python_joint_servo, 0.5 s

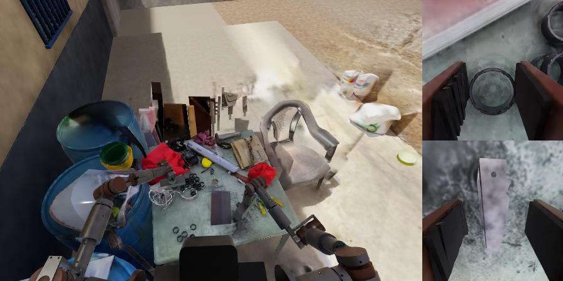R joints -62 81 70 -85 19 107 -15, 443 -201 23, 1 0 -100, 75 -67 0, 44. L joints 2 81 50 -46 75 -42 114, 650 222 31, 37 9 -93, 22 -98 -1, 32. Camera -114 -10 1256, 68 -1 -73, -3 -100 -2
right.servo_j([-1.081, 1.422, 1.214, -1.478, 0.335, 1.861, -0.266])
right.gripper.move(0.044)
left.servo_j([0.032, 1.418, 0.881, -0.798, 1.305, -0.730, 1.987])
left.gripper.move(0.032)

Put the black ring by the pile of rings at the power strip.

right.servo_j([-1.085, 1.424, 1.212, -1.467, 0.331, 1.847, -0.269])
left.servo_j([0.052, 1.418, 0.879, -0.782, 1.304, -0.711, 1.995])
left.gripper.move(0.021)
